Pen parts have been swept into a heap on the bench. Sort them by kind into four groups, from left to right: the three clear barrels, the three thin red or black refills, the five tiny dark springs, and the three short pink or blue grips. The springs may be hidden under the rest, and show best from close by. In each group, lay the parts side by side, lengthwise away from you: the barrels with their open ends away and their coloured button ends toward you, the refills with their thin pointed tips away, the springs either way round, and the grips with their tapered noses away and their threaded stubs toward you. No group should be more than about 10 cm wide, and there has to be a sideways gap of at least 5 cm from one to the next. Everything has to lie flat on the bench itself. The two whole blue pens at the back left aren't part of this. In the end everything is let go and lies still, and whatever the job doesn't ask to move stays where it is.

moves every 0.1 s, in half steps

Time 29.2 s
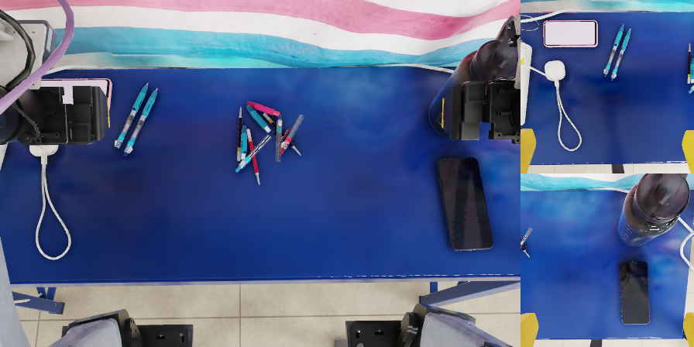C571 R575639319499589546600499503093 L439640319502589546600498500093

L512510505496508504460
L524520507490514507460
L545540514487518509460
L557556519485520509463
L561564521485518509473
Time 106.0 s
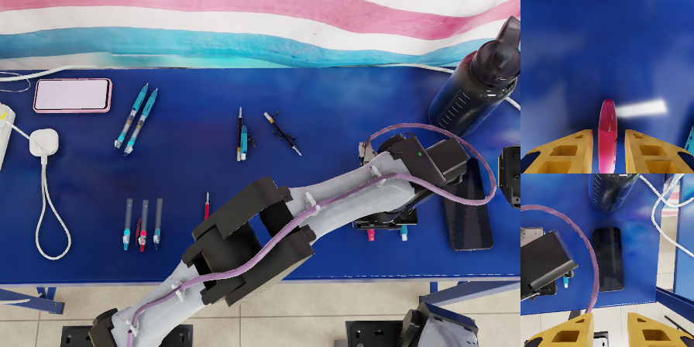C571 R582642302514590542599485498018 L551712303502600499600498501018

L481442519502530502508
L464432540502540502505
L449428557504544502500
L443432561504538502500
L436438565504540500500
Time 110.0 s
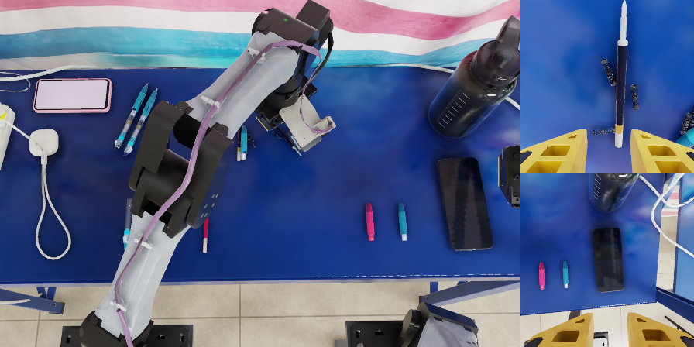C571 R583642302514590542599485498018 L512707349500600501421500439024

L490500499
L488500499
L488500499
L488498499
L492498500
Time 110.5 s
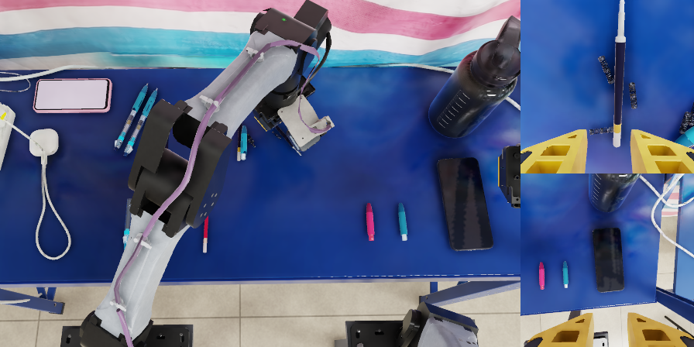C571 R583642302514590542599485498018 L511707350499600500421500438024

L494498498
L498496498
L500496498
L500494500
L500494500
L500494500
L500496500
L500496500
L500494500
L500496500
L498504498
L496514500
L496522498
L494530498
L498530504
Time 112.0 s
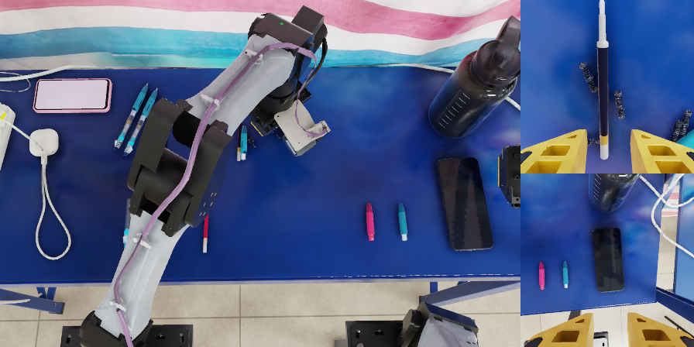C571 R583642302514590542599485498018 L509710348498600497421496438024

L501524510506500498500
L505522512506500496500
L505524510506500496500
L504522508
L504518508
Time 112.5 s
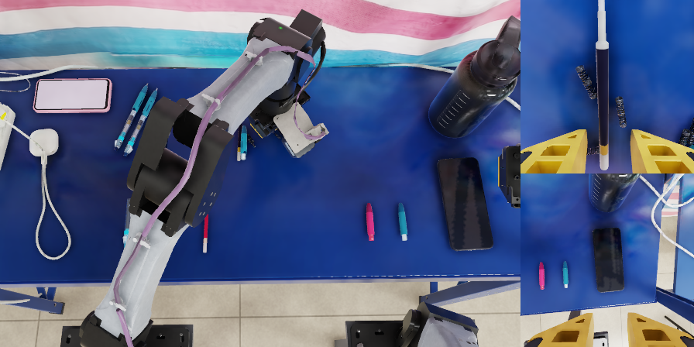C571 R583642302514590542599485498018 L509712348498600498421497438024

L504518508504500498476
L504518508504500498476
L502518504502500498491
L500518502
L500504502
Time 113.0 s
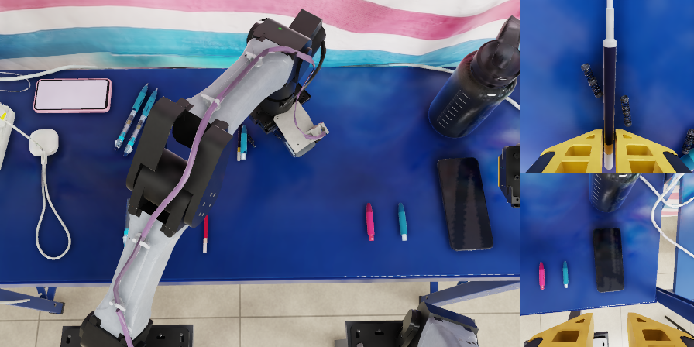C571 R583642302514590542599485498018 L510712349499600500421499439004

L500490502
L502464506
L504438506
L504440506
L500458500
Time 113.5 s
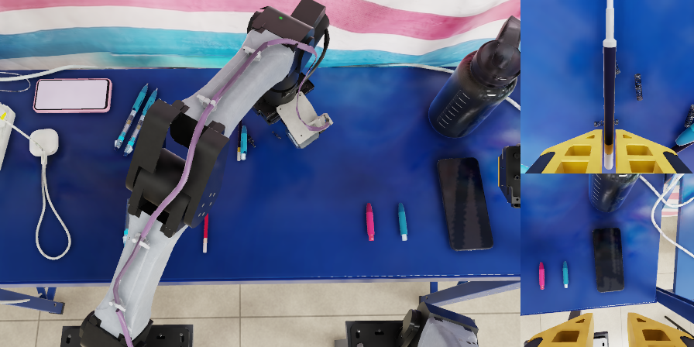C571 R583642302514590542599485498018 L511706351501600503421502439004

L493482490494498504497
L493488490494498504497
L496488494
L498488498
L498490498
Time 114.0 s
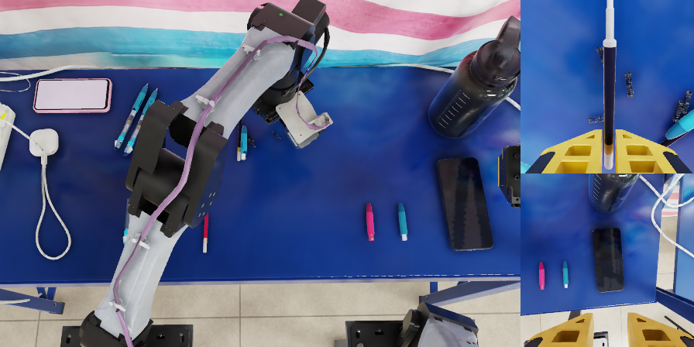C571 R583642302514590542599485498018 L510704350499600501421500439004

L498496498
hold
hold
hold
L502504502
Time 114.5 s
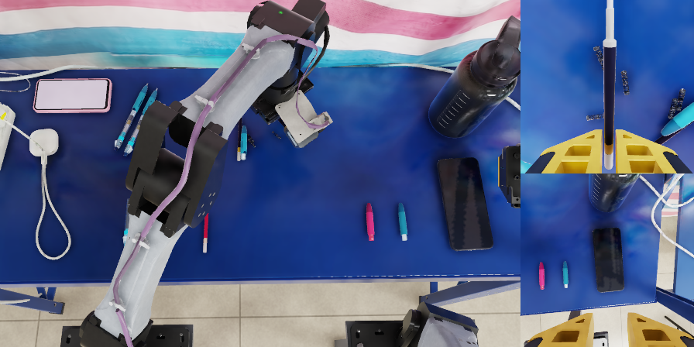C571 R583642302514590542599485498018 L510703350499600500421499439004

L502504502
L502504502
hold
hold
hold
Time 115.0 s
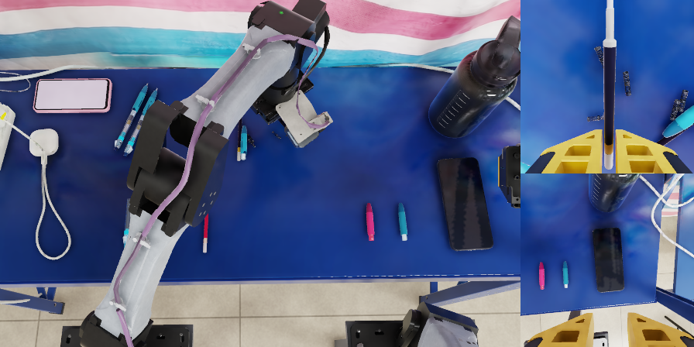C571 R583642302514590542599485498018 L510704350499600500421499438004

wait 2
L500500500502454500497
L500500500500408500497
L500500500500368498497
L500500500500348498497
L500500500500338498497
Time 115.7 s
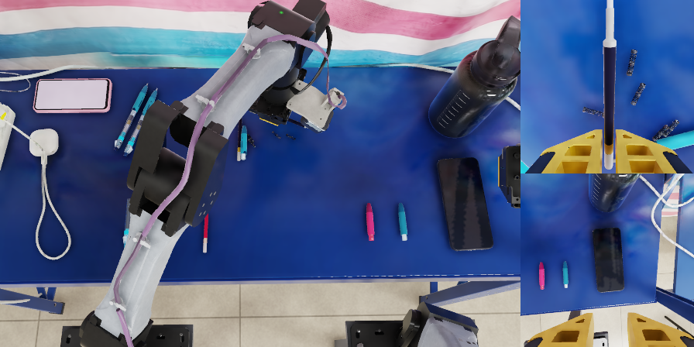C571 R583642302514590542599485498018 L510704350499600499470499405004

L500500500500334500497
L500500500500332500497
L500500500500330498497
L497494488502364498497
L493490474502398498497
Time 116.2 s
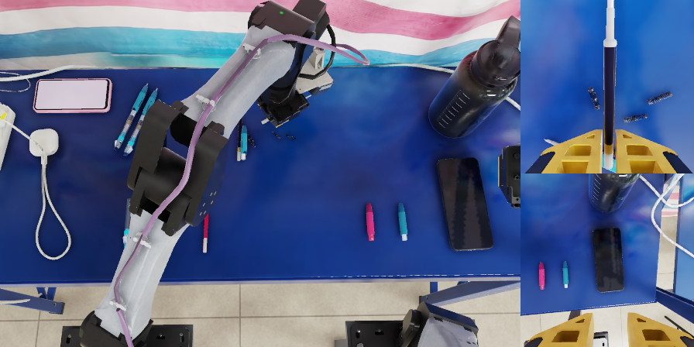C571 R583642302514590542599485498018 L509705348498600497559499419004

R492506504496494500495 L485488445502428498497
R483512509492490498495 L488472433508446496497
R477518513490486497500 L491456437517456491497
R463532520486484497500 L503452444523462489497
R453544525486486495500 L507464444523466489497
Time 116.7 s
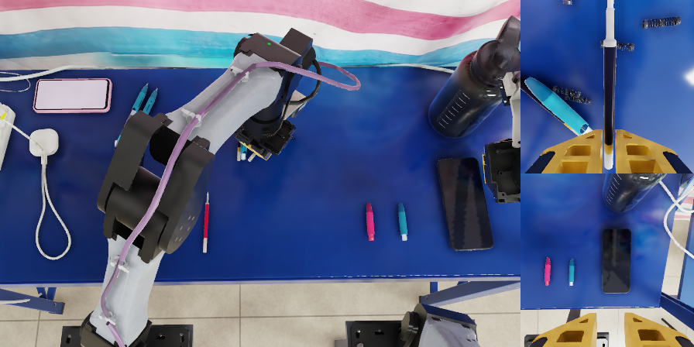C571 R577645304510592539598485510014 L502705332495599491582499443004

R444552535486488495500 L503474442519466489497
R460540528490496493500 L506480460519474489497
R464538532494498494500 L504480460517474489497
R460538534494498494500 L504480456519474489497
R450548537492492494500 L499480440517472491497
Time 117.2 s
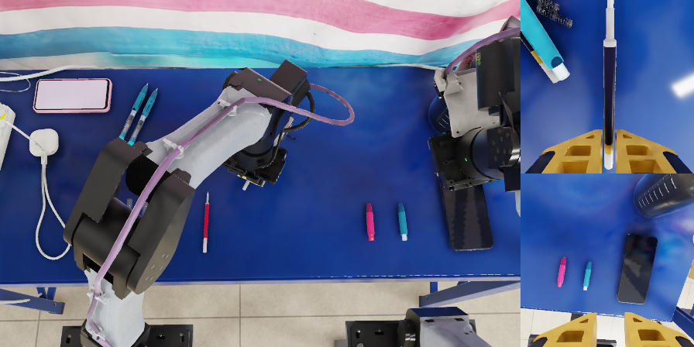C571 R566654310508594532596484522014 L499705319495600493591501459004

R460538532492496496500 L505478452515476491497
R460540532492496496500 L504480456517476489497
R456540534494494496500 L500484454515474489497
R446550537490490495500 L493488438513470491497
R458542530492494496500 L501484452513476491497
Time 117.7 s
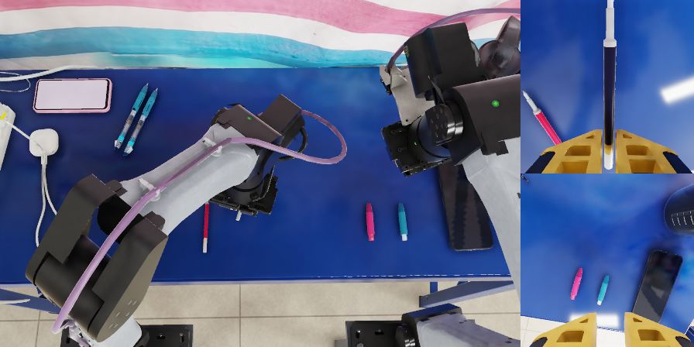C571 R555663317506596527594485532014 L495704306496600494596503474004

R458540532492494496500 L504492464515476491497
R454542532492492496500 L506500468513474491497
R444550535490488495500 L500508462513470491497
R454540530492490496500 L503504472513476491497
R454536532494490498500 L507502484513476489497
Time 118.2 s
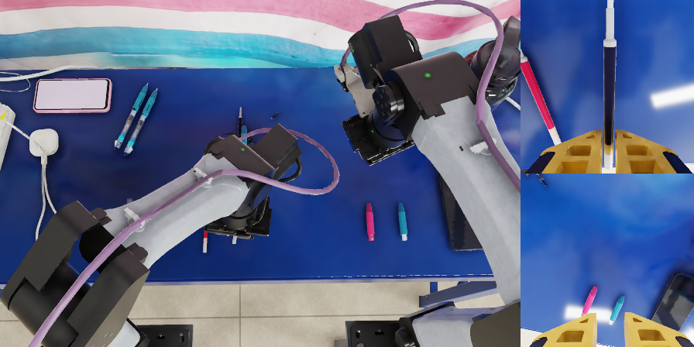C571 R546672323506598520590486541014 L493706297496600494599504489004

R448534533494488498500 L512504495513476489497
R438540539492486500500 L510508493513476491497
R446528535496488500500 L510504493511482491497
R444526535496488502500 L512498499513488489497
R440526537496484504500 L512494505513494489497
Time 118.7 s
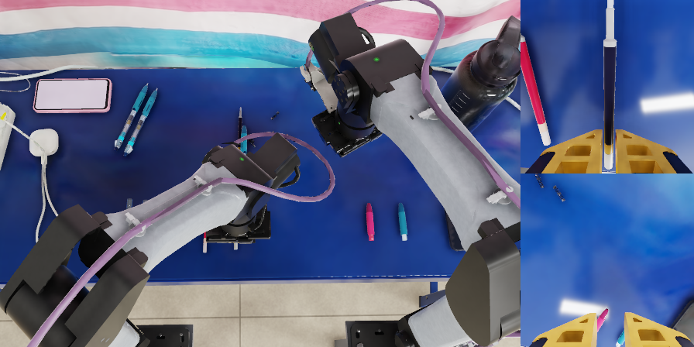C571 R537681329507599515586487549014 L493708296496600495600504502004

R428536542492482504500 L512492505511498489497
R442532531492484504500 L512492503511500491497
R440532529492482504500 L510492503511502491497
R438530529492482504500 L510494503508502492497
R428538536490478503500 L508496502504502494497
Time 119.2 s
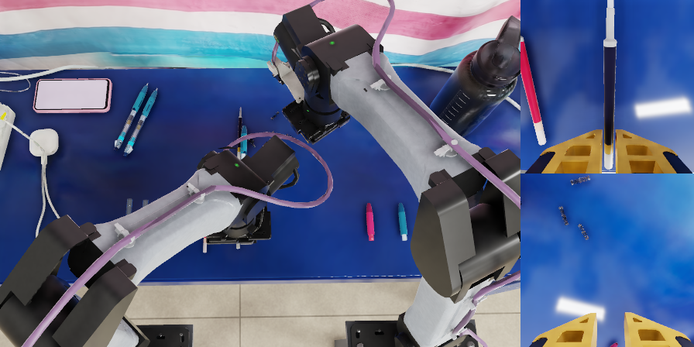C571 R526689337505599512581489557014 L494707296500600499600500503004

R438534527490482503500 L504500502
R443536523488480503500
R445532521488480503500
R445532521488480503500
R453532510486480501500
